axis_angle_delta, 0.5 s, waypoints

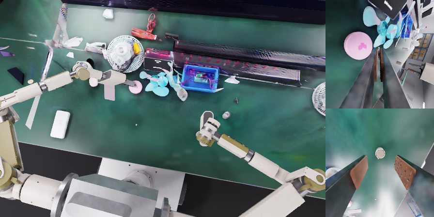R 381 -280 127, -3 0 -100, -98 -17 3, 50. L 551 140 87, 15 -75 -64, 9 -64 76, 3. Camera 205 -121 1420, 19 5 -98, 25 -97 0

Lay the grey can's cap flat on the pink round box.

right gripper: 4.9
left position: 0.7 -0.2 -2.1; rotation: -0.65 0.75 -0.12 0.8; gripper: 0.0
